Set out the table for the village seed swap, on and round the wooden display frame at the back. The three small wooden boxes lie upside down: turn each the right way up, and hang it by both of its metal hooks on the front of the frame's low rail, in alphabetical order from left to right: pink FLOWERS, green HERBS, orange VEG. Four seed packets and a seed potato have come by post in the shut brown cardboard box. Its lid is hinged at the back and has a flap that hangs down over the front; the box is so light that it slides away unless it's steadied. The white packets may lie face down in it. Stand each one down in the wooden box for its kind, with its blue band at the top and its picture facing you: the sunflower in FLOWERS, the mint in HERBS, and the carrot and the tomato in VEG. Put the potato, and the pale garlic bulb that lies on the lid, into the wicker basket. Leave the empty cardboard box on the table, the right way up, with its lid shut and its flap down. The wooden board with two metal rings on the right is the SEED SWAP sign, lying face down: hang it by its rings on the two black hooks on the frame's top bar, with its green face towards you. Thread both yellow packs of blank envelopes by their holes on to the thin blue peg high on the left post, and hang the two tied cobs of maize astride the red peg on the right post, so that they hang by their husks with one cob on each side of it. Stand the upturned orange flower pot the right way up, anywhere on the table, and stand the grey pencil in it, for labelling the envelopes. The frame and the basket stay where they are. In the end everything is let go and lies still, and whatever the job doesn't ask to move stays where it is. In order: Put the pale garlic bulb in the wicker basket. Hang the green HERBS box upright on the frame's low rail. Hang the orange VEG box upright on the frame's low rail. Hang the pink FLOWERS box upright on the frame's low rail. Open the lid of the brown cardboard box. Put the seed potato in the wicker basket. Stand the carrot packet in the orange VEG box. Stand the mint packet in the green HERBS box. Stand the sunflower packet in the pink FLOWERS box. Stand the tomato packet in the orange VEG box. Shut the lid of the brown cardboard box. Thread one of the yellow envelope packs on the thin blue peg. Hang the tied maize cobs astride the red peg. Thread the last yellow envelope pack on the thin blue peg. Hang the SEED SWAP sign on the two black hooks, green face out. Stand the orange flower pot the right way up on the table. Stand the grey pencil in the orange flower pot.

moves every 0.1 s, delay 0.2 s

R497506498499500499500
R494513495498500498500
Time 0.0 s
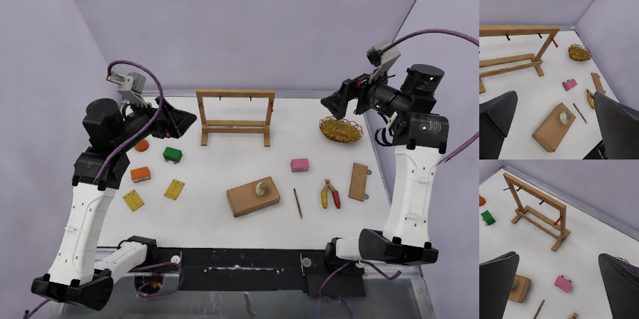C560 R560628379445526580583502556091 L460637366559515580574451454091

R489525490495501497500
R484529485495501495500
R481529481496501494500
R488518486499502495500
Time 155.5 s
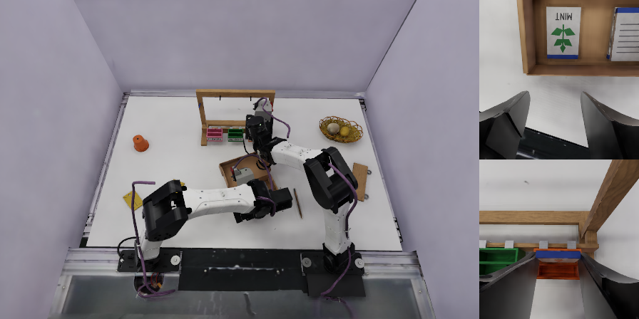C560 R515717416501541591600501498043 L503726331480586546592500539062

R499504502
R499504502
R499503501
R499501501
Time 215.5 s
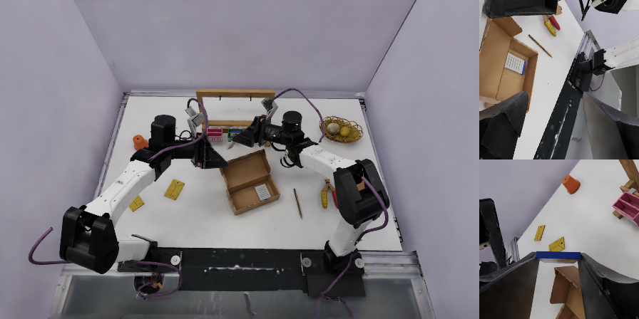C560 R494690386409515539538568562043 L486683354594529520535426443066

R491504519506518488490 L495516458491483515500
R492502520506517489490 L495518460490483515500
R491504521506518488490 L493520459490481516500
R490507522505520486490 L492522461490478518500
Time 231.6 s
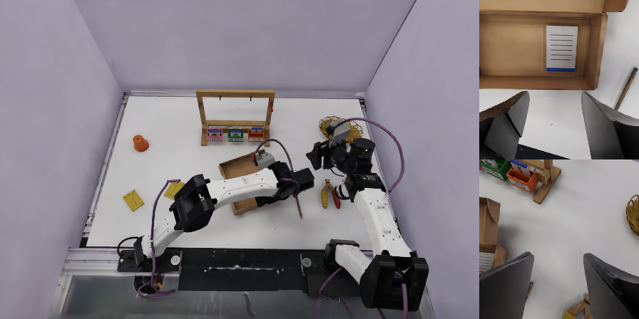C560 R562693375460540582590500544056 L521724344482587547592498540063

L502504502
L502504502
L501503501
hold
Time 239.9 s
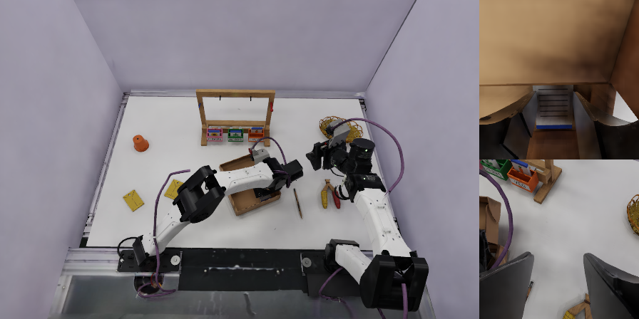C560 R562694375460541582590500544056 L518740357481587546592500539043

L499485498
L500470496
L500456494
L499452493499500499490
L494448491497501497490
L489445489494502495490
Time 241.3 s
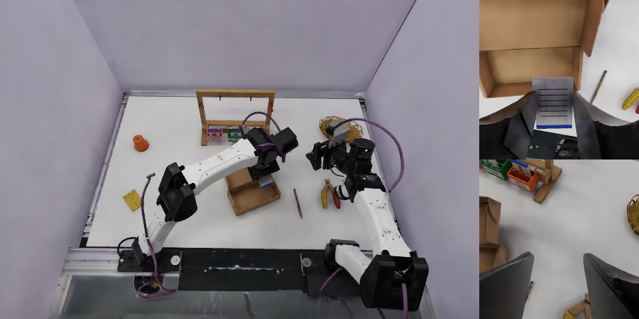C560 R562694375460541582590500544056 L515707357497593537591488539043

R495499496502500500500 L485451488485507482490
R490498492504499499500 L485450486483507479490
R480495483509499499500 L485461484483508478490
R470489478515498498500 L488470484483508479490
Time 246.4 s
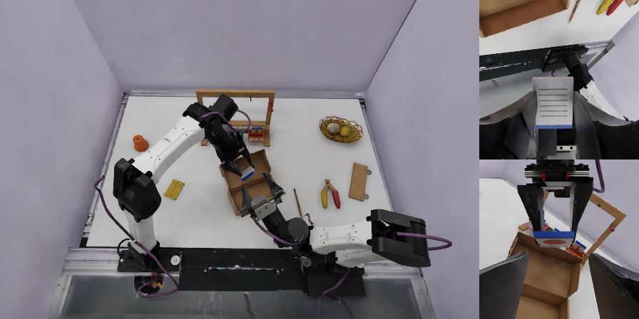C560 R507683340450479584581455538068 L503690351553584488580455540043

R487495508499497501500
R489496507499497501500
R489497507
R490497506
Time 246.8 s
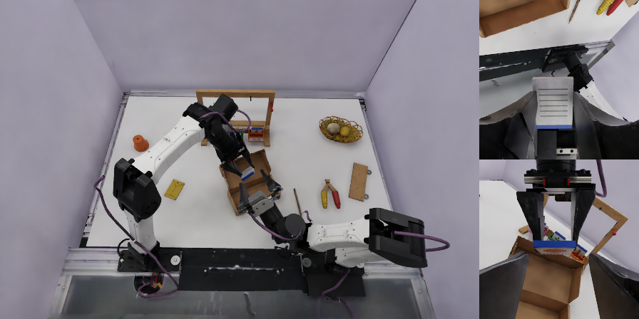C560 R506683342449479583581455538068 L503690351553584488580455540043

R491497505
R492497504
R493498504
R493497504
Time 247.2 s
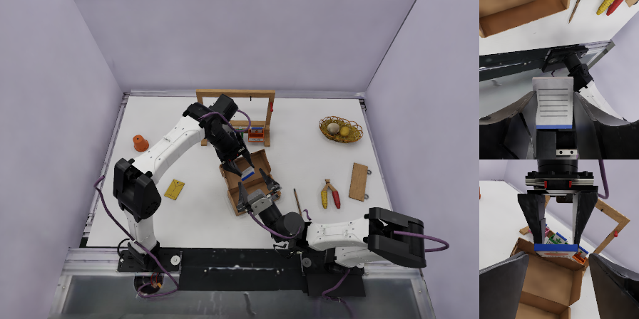C560 R505682343448479583580455539068 L503690351553584488580455540043

R493497504
R494498503
R496500501
R498501500
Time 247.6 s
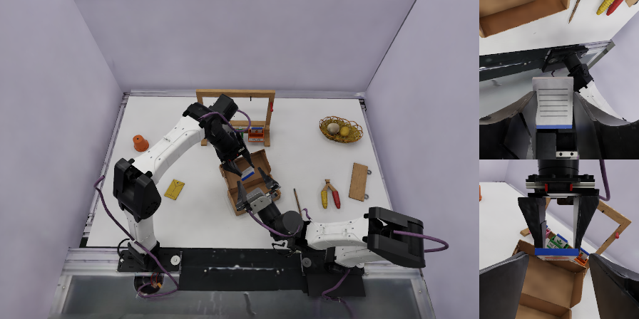C560 R504682344448479583580456539068 L503690351553584488580455540043

hold
hold
hold
hold
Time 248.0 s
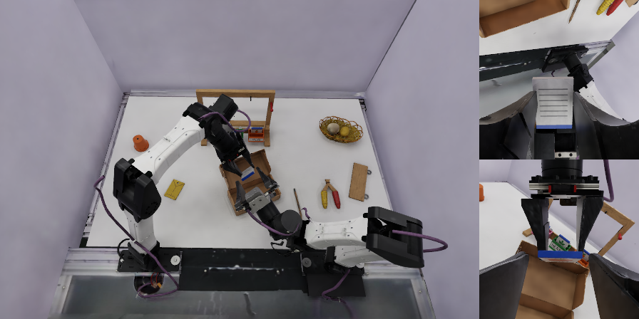C560 R503682344447480582580456541068 L503690351553584488580455540043

R501499500500500500462
R501499500500500500462
R501499500500500500472
R500499500501500500488
R500499500501500500488
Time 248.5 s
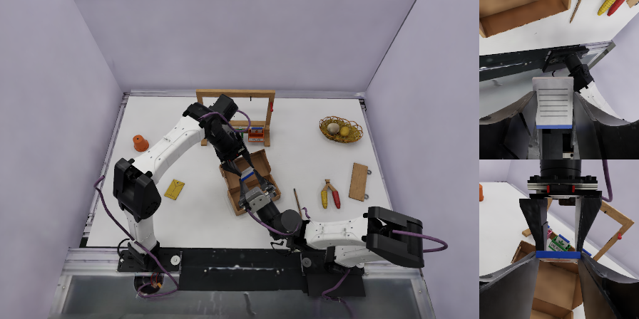C560 R503682344447480582580456540043 L503691351553584488580456540043

R500499499501500500488
L500499500500500500524
L500499500500500500524
L500499500500500500521
hold
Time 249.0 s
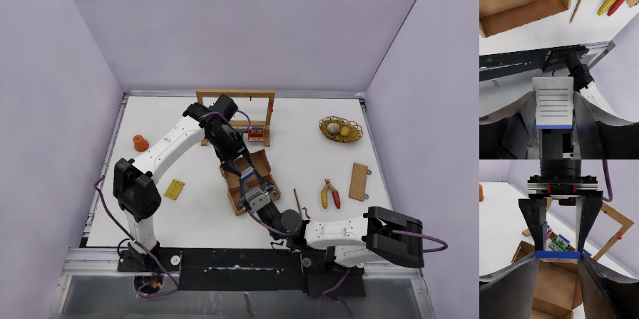C560 R503682344447480582580456540043 L503691351553584488580456540055

R504500494 L496493501
R508502488 L492487502
R515505484498501501490 L481478504502501501500
R523509482496503501490 L470470506505501501500
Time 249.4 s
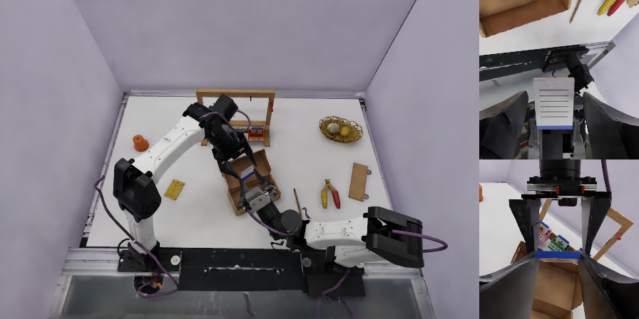C560 R503682344447479582580455540043 L502690351553584488580456541066

R524509487495505501490 L469474505505502501500
R519510509491508501490 L463482502509504503500
R513513529487511499490 L459486499513505505500
R509513539485512499490 L456486500517506505500
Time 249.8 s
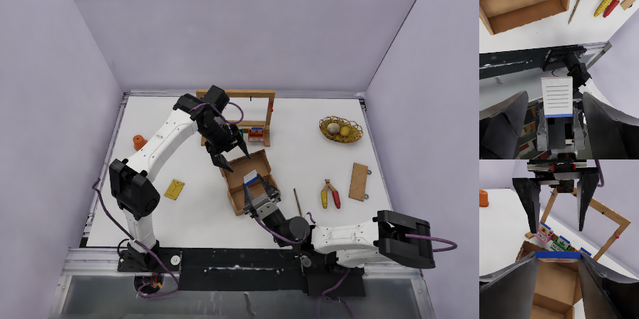C560 R506680339447477582582459541043 L497685355553584490580455541066

R506506545483512502490 L450485500520506505500
R502506543483510503490 L448488501522507506500
R500510541482508503490 L450492502521507507500
R499516542481508502490 L451493505522507507500
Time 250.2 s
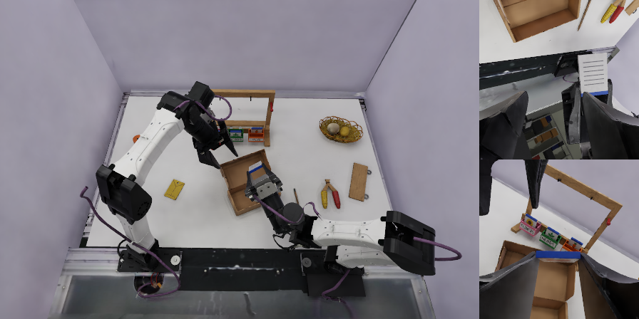C560 R510679351459485590588466534043 L485682356550587499582453533066

R499519542480508502490 L451493507523507507500
R500519539481508502490 L454493508522507507500
R502521539481508503490 L453492509523507507500
R503524538481509504490 L454491510524508508500
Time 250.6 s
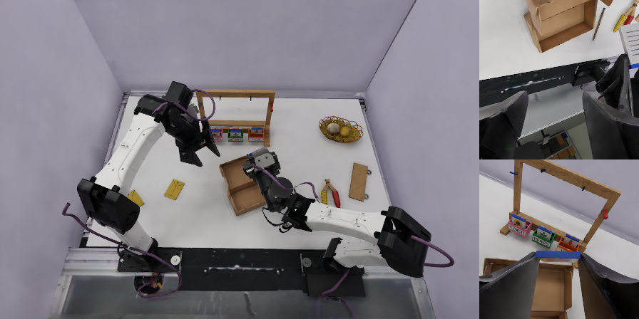C560 R510679365469497595592474529043 L472681357546588510586453522066

R504524537482509504490 L456493509523508507500
R505527536482510504490 L458494510524508508500
R506528536482510505490 L461495510524508508500
R506527535483510505490 L464495511523508508500
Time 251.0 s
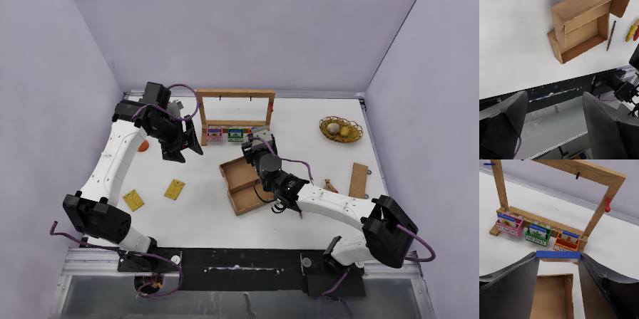C560 R510683379478510597595482523043 L459680359542588523588454511066

R507530535483511505490 L468496512524507508500
R508532533483511505490 L470497513524507508500
R508532533483511505490 L473499513524507508500
R509533533483511505490 L476498515525507508500
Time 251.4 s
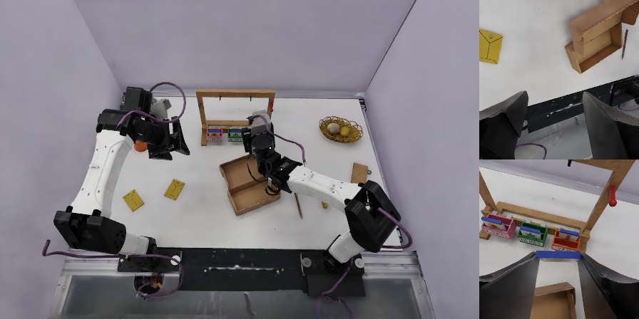C560 R511690391486524596598489517043 L449681360540585535591458500066

R510533533483512505490 L479499517526507508500
R510532532483512505490 L482499517525507507500
R509534530486510504490 L484501519528507508500
R509533526488508503490 L486502520530507508500
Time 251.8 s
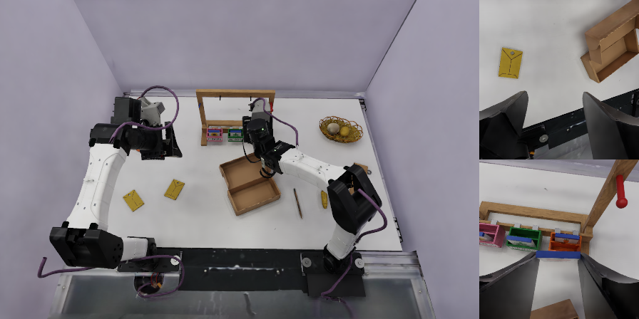C560 R512698403494537593600496508043 L443684362537580546592463489066

R508527515492506502490 L490499518526506507500
R506518509494504501490 L490497521528506507500
R504509505497503501490 L489496524530507508500
R503501504 L490496520525506506500
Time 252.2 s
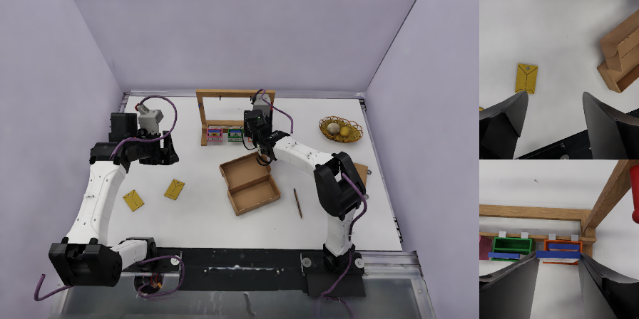C560 R513708411498546589600499502043 L439689363536573558593471479066

R505501503499503500490 L491494519526506506500
R506501502499503500490 L493489521526506506500
R506501501499503500490 L493493518526506506500
R506501501499503500490 L495489515521505505500
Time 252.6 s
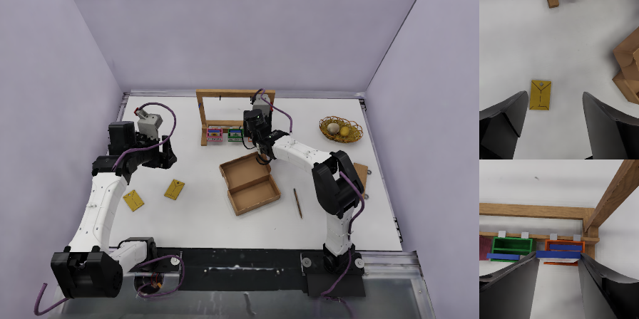C560 R513709412498547588600500503043 L437693366535565568594480471066

R506501501499504500490 L495486516520505504500
R506501501500503500490 L496486515520504504500
R505501501 L495490513519504504500
R505501500 L495492511519504505500
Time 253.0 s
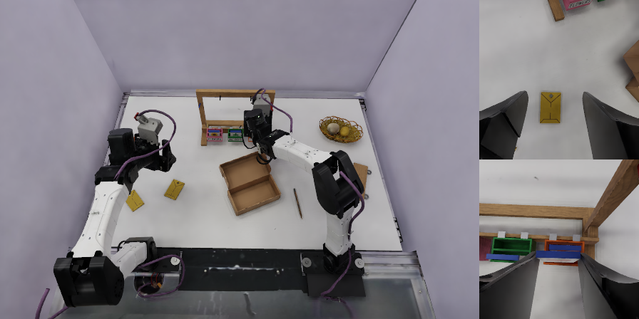C560 R513709412498548588600500502043 L435695369535556575593487466066

R504501500 L496487511517504504500
R503501499 L497485511516504504500
R503501499 L497485510514503503500
R502502499 L498486508512503503500
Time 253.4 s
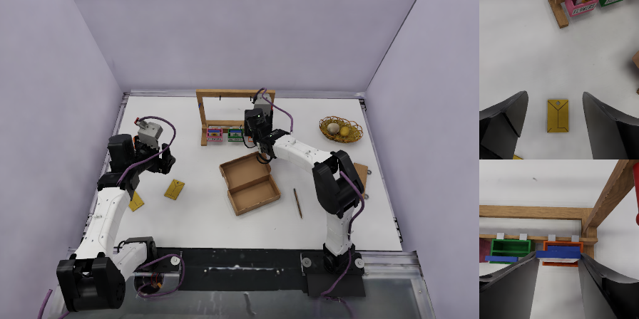C560 R514709412499548588600501501043 L434697370536551578592492463066

R501502499 L498487506510502502500
R501502499 L498486505509502502500
R500502499 L498487504509501502500
R500502499 L498488504508501502500
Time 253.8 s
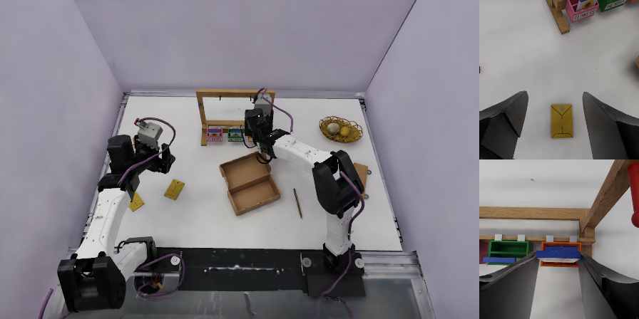C560 R514709413500547588600500500044 L434697371537547580592494461066

R500502499 L499488504508501502500
R500502499 L499489504506501502500
L499492503504501501500
L499497501
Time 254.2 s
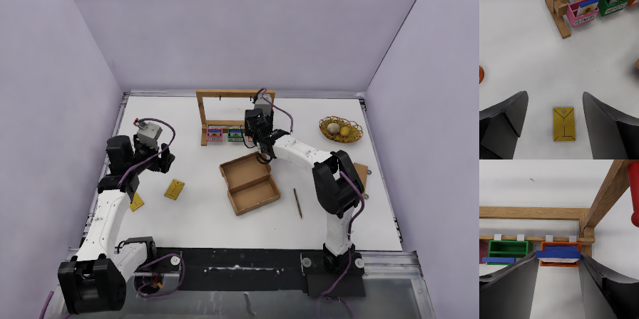C560 R514709412500547588600500500044 L434695372537544582592497460066

hold
hold
hold
hold
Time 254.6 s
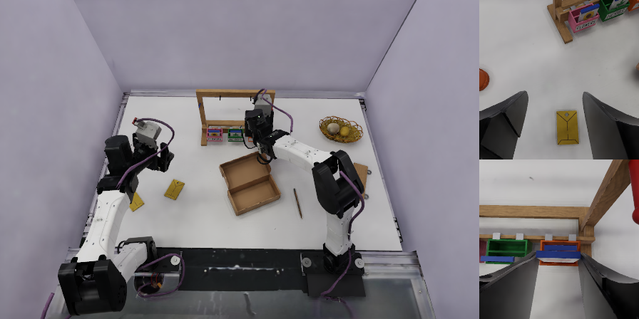C560 R514709412500548588600500500044 L433693372537542583591499460066

R500501500
R501502500
R502504500
R502504501
R502504501
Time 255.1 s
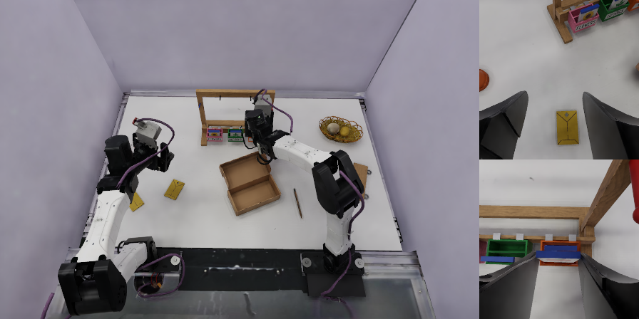C560 R514710412500547588600500500044 L434693372537542583591499459066

R502503502
R501504502
R501505502
R501506501
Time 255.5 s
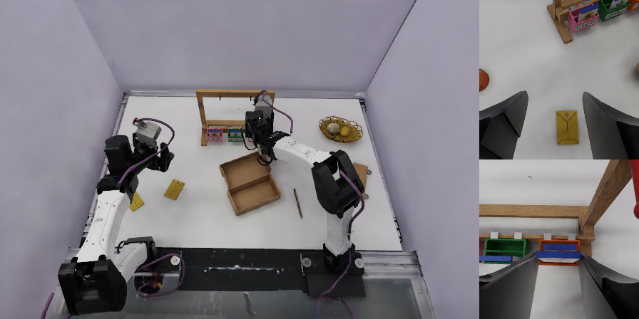C560 R515711412500547588600500500044 L434693372537542583591499459066

R501508501
R500509501
R500509501
R500508501
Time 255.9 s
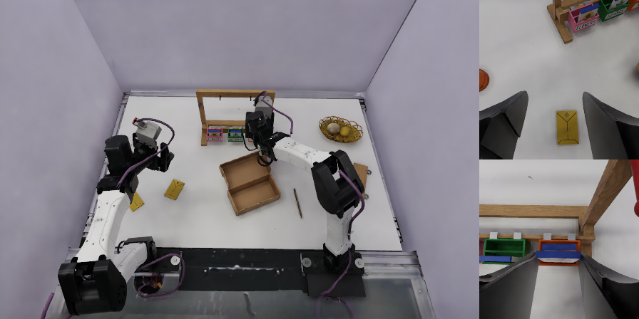C560 R515711412500547588600501500044 L434693372537542583591499459066

R501508501
R500506501
R500506501
R501505501
